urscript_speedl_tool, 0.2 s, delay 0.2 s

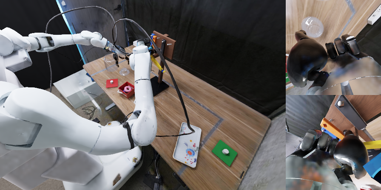R 67 407 749, 75 20 63, 64 0 -77, 23, tips -22 -144 243, -21 -178 243, -5 -142 145, 21 -138 143, 37 -147 131. L -189 644 912, -3 100 8, 90 -1 44, 82, tips -53 120 233, -55 216 231, -20 154 132, 0 155 130, 15 166 116. Camera 750, -1 76 65, 100 1 0

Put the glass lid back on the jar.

speedl(in_tool([0.002, -0.001, 0.014, 0.00, 0.00, 0.00]), a=5) # right
rq_move(255) # right
set_thumb([0.000, 0.000, 0.000]) # right
set_index([0.000, 0.000, 0.000]) # right
set_middle([0.000, 0.000, 0.000]) # right
set_ring([0.000, 0.000, 0.000]) # right
set_little([0.000, 0.000, 0.000]) # right
speedl(in_tool([0.000, 0.000, 0.000, 0.00, 0.00, 0.00]), a=5) # left
rq_move(27) # left
set_thumb([0.000, 0.000, 0.000]) # left
set_index([0.000, 0.000, 0.000]) # left
set_middle([0.000, 0.000, 0.000]) # left
set_ring([0.000, 0.000, 0.000]) # left
set_little([0.000, 0.000, 0.000]) # left
